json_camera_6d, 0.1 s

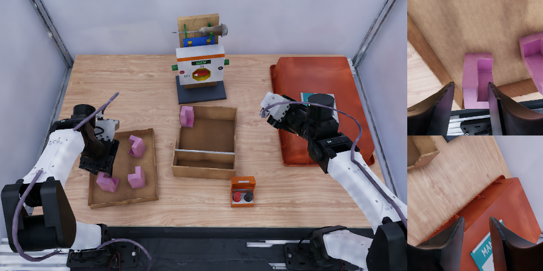R 226 -77 910, -44 -47 77, 47 -84 -25, 31. L -305 108 955, 6 34 94, 98 17 -13, 41. Camera 947, -1 -51 -86
{"right": {"position": [0.226, -0.077, 0.910], "rotation": [-0.767, -0.251, -0.591, 0.472, -0.845, -0.253], "gripper": 0.031}, "left": {"position": [-0.305, 0.108, 0.955], "rotation": [0.205, -0.923, 0.325, 0.977, 0.171, -0.130], "gripper": 0.041}}

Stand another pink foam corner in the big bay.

{"right": {"position": [0.226, -0.077, 0.910], "rotation": [-0.767, -0.251, -0.591, 0.472, -0.845, -0.253], "gripper": 0.032}, "left": {"position": [-0.305, 0.109, 0.961], "rotation": [0.198, -0.930, 0.311, 0.979, 0.170, -0.116], "gripper": 0.037}}
